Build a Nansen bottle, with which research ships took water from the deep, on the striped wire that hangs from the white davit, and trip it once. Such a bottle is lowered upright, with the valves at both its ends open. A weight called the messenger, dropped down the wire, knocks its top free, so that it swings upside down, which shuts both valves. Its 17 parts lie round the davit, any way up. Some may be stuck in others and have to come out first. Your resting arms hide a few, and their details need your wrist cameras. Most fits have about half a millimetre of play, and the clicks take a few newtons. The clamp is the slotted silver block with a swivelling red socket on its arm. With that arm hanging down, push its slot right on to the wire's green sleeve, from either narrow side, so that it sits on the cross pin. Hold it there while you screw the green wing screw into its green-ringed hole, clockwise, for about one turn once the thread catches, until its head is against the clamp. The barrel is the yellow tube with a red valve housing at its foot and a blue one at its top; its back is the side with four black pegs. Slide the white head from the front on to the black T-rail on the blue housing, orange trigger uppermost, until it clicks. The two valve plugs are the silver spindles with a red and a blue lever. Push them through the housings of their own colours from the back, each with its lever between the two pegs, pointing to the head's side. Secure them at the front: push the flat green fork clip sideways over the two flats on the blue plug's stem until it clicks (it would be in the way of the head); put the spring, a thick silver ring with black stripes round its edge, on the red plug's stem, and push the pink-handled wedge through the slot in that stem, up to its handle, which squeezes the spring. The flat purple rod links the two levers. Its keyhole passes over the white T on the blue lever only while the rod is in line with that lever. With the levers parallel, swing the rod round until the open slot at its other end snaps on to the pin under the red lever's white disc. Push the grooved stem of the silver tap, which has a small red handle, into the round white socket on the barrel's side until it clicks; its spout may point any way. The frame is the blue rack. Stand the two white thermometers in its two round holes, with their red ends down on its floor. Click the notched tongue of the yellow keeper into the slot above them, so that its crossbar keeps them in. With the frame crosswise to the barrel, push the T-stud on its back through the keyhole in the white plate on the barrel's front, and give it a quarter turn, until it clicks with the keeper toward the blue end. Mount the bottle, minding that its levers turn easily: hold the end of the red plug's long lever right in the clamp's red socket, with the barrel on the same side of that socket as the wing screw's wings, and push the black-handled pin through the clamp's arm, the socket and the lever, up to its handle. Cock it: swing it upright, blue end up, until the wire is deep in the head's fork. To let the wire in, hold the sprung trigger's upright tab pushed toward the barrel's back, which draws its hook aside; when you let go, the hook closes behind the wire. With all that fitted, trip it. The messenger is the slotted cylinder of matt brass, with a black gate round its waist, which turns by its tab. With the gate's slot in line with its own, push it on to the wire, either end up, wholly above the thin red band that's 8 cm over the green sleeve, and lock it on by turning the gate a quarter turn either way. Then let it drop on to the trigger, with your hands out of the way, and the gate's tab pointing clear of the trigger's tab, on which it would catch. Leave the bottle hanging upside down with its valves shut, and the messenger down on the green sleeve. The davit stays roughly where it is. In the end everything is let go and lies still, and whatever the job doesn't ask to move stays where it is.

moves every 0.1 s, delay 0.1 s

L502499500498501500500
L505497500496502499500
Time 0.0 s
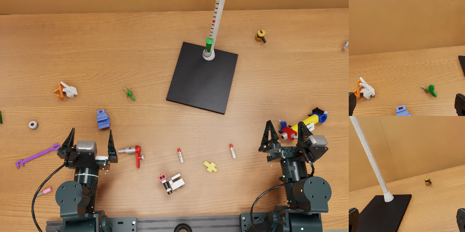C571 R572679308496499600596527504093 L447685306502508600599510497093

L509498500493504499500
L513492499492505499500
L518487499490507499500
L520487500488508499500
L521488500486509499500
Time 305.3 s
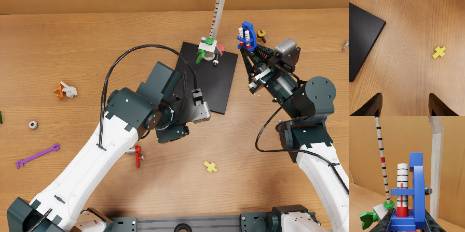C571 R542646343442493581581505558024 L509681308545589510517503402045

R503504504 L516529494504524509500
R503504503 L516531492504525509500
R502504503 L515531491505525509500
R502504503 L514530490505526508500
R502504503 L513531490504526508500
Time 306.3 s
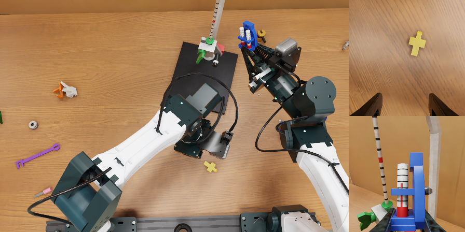C571 R542646344443493582582505558024 L520707297526596487456500410045

R501502501 L505517495503512502500
L505518494502511503500
L503515496502509503500
L503512498502507502500
L503510498502506501500
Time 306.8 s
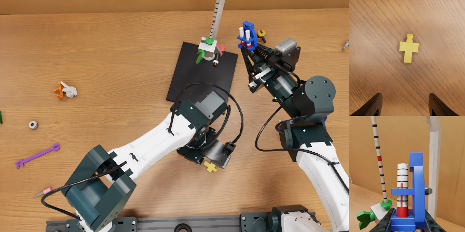C571 R543646344443493582582505557024 L522712295523596484446499416045

L503511498502505501500
L503511497502505502500
L502509498502504502500
L502508499502503501500
L503508500
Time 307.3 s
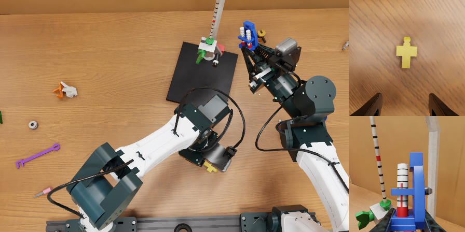C571 R543646344443493582582505557024 L523716294522596484443499418045

L502507500
L501505499
L501503500
L501502501
L501502501
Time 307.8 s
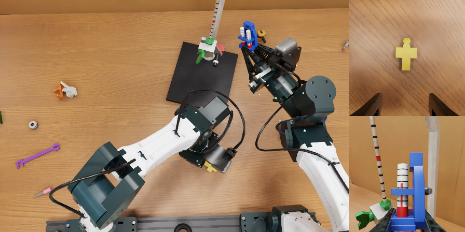C571 R543646344443493582582505557024 L523717293522596484443499418045

L501502501
L501502501
L501502501
L501502501
L500502500
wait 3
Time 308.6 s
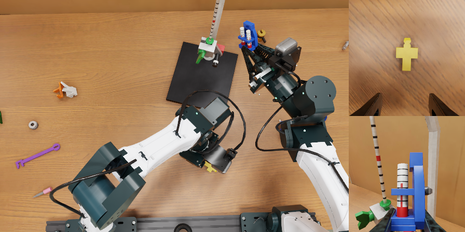C571 R543646344443493582582505557024 L523717293521597485442500419045

hold
L502506499
L504511497499500500500
L505519494
L506522493498500500500
L505520493
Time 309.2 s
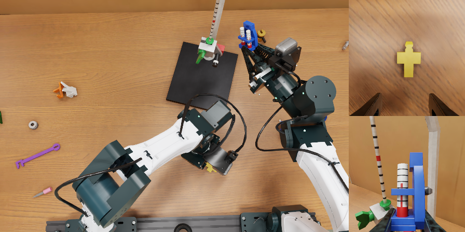C571 R543646344443493582582505557024 L525723293521597485440501420045

L503514494497499500500
L503511496498498500500
L503509497
L503509496
L502509496
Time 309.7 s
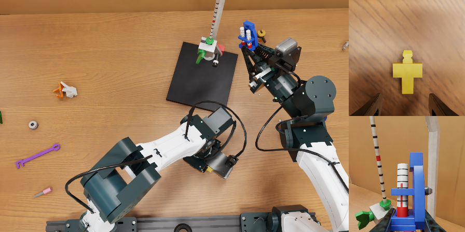C571 R543646344443493582582505557024 L526728291521597485440500420045

L502508497
L502508497
L502508498
L501505498
L500502498
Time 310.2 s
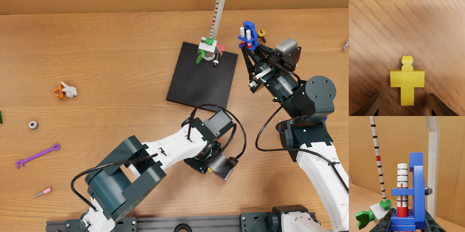C571 R543646344443493582582505557024 L527732291521597485440500420045

L500501498
L500501498
L500501498
L500501498
L500501498
L500501498
L500501498499498500460
L500501498499498500460
L501501500499498500479
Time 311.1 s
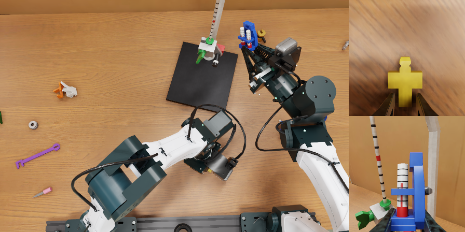C571 R543646344443493582582505557024 L527731291522596484440501420011

L499501499499498501490
L499501499499498501490
L499501499499498501490
hold
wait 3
L499501500499500501514
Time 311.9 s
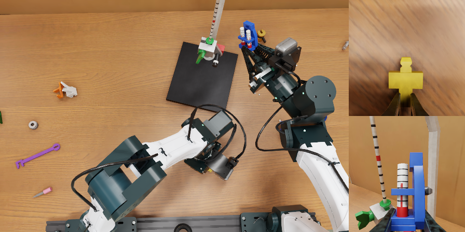C571 R543646344443493582582505557024 L527732291522596484441500419011

L499501500500500501507
hold
hold
hold
hold
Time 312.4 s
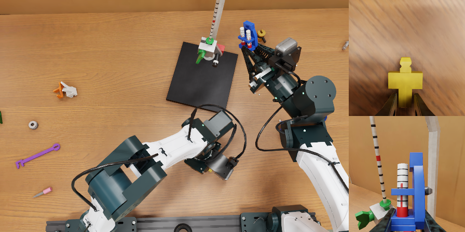C571 R543646344443493582582505557024 L527732291521596484441500419018

hold
L500502500
L500503500
L500503500
L500503500
L500503500
L500503500
L499503500
L500503500
L500503500
L500503500
L500503500500500500482
L500503500500500500482
L499503500500500500490
L499503500500500500490
L499503500500500500490
L499503500
L499503500
L499503500
L499503500
L499503500
L499503500
L499503500
L499503500
L502494502501500499490
L505486504502500498490
L506484505502500497490
L508482507503500497490
L507477507502500497490
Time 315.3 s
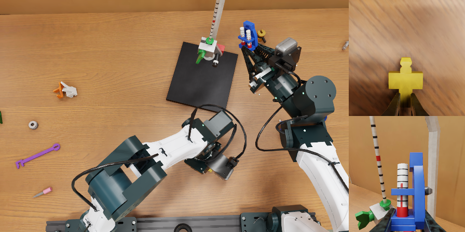C571 R543646344443493582582505557024 L527732291521597484441499419011

L506472508502500497490
L505461511503499495490
L504452515504498494490
L504444517504495492490
L504440520505491491490
